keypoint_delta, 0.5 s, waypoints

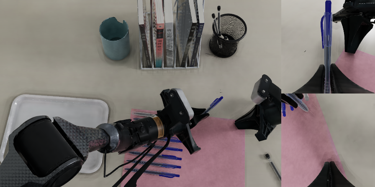R 238 839 283, -70 72 -4, 41 45 80, 0. L 132 797 293, 83 41 37, 40 2 -91, 7. Camera 853, -2 92 40, 100 2 0

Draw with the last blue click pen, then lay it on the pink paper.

R500502499505504500506504500 L501508474502497496510497484
